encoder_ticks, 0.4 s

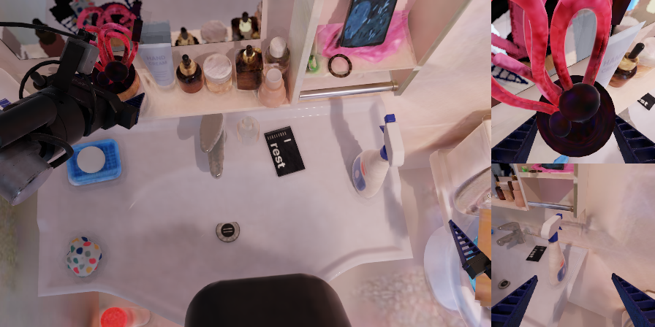R joints 76 -51 -52 -124 11 -43 -10, 239 -423 248, 89 36 -28, 38 -92 2, 103. L joints 49 130 64 -112 99 31 67, 509 176 300, 65 -39 -65, -51 -86 0, 89. Camera 131 -9 1024, 28 -3 -96, -10 -100 0
2915,1471,1454,636,2177,1564,1930,103,2601,3532,2774,774,3171,2399,2813,89

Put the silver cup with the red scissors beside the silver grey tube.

2915,1471,1454,636,2177,1564,1930,103,2568,3457,2786,724,3188,2447,2838,90
